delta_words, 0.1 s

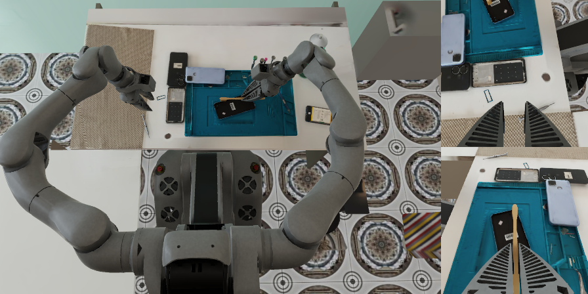R 108 1177 591, -55 83 -4, -7 1 100, 9. L -262 1134 541, 23 97 4, -10 6 -99, 37. Camera 1244, 1 95 31, 100 -1 0

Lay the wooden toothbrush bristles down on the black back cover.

R left 2 tipaway 0 close 9 L left 8 down 9 near 8 tipaway 2 cw 16 tipleft 3 open 1
